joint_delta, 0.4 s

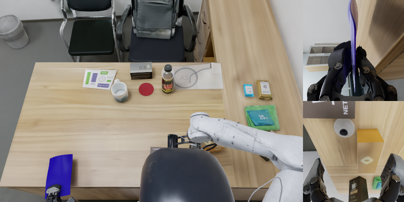R joints 17 -55 -25 -102 -7 -21 70, 384 -139 149, 0 -1 -100, 100 -1 0, 109. L joints 120 -96 -138 -91 155 16 47, 207 506 78, 98 14 -16, -14 -12 -98, 3. Camera 67 32 1214, 46 2 -89, 1 -100 -2

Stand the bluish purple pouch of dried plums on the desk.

R500500500500500500500501 L532498510376498329457497
